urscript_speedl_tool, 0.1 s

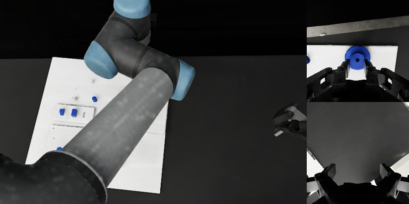R 271 539 117, 2 100 1, 77 -1 -64, 85. L -44 790 414, 0 100 0, 99 0 -10, 28. Camera 848, 0 93 36, 100 0 0

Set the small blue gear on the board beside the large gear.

speedl(in_tool([0.000, 0.000, 0.000, 0.00, 0.00, 0.00]), a=5) # right
rq_move(0) # right
speedl(in_tool([0.000, 0.000, 0.000, 0.00, 0.00, 0.00]), a=5) # left
rq_move(170) # left
